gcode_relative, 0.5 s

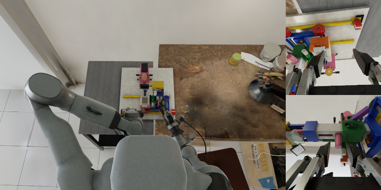R 417 -74 130, 88 47 -1, -1 -1 -100, 36. L 389 62 149, 58 -1 -82, 3 100 1, 58. Camera -7 4 1229, 40 2 -91, 1 -100 -1

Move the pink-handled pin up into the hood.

T1 G91 G1 X4.5 Y3.2 Z-0.2 A0.0 B0.0 C0.0 S35.6
T2 G91 G1 X0.0 Y0.0 Z0.0 A0.0 B0.0 C0.0 S57.5
